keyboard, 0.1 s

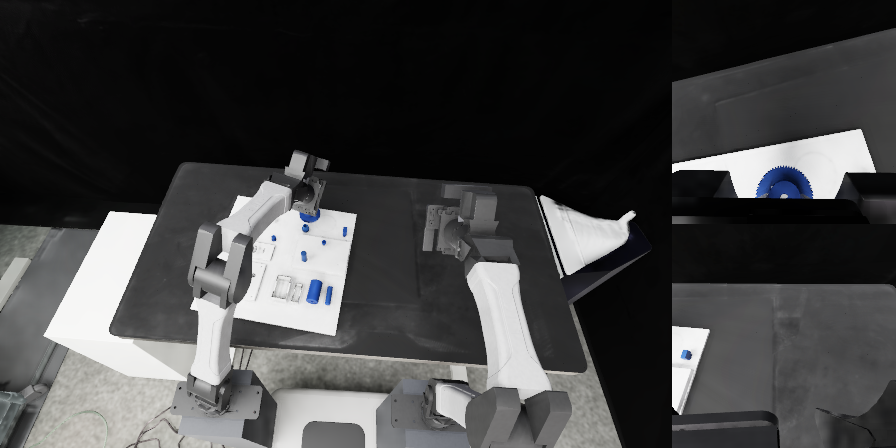R 268 707 437, 3 69 72, 100 1 -4, 72. L -58 835 617, 21 80 56, 93 0 -36, 29. Camera 913, 2 83 56, 100 -3 0

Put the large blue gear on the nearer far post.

L> a11 f1 w1 q1 x29
